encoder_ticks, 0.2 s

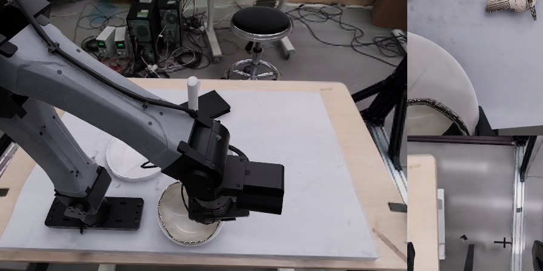R joints -13 77 99 -84 -6 -10, 273 -446 318, 47 0 -88, -2 -100 -1, 98. L joints -100 85 51 -48 -14 -101, -6 129 67, 21 -17 -96, 2 -98 18, 7. Camera -223 165 563, 63 1 -77, 3 -100 1
1900,2923,3171,1089,1981,1931,98,914,3019,2633,1501,1890,897,7

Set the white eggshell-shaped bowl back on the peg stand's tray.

1900,2923,3171,1089,1981,1931,98,906,2952,2716,1339,1851,952,0
